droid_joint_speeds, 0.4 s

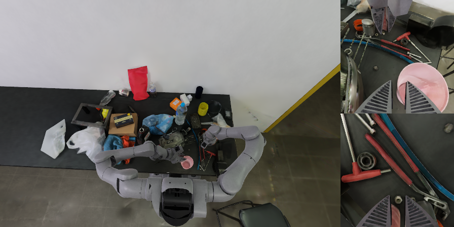R joints 14 -43 -147 -104 -6 -11 40, 447 -264 32, 11 -8 -99, 59 81 0, 26. L joints 51 56 69 -139 -72 55 20, 292 -61 119, 16 -57 -81, -90 -42 12, 26. Camera -97 23 1524, 48 2 -88, 4 -100 0

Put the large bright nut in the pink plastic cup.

[0.00, 0.00, 0.00, 0.00, 0.00, 0.00, 0.00, 0.78, -0.02, 0.03, -0.06, -0.06, -0.13, 0.04, 0.06, 0.78]
